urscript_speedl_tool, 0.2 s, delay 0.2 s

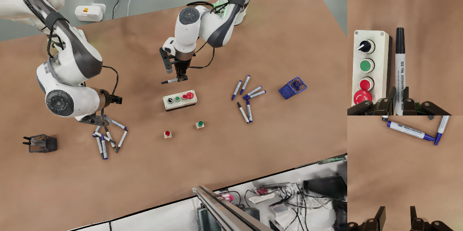R -273 741 293, 4 92 40, -99 -2 15, 39. L 29 816 429, -7 99 -13, -30 10 95, 13. Camera 951, 0 96 27, 100 0 0

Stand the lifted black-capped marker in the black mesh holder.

speedl(in_tool([-0.098, -0.092, 0.042, 0.35, -0.18, 0.57]), a=5) # right
rq_move(139) # right
speedl(in_tool([0.130, 0.051, -0.003, -0.04, 0.04, -0.55]), a=5) # left
rq_move(255) # left
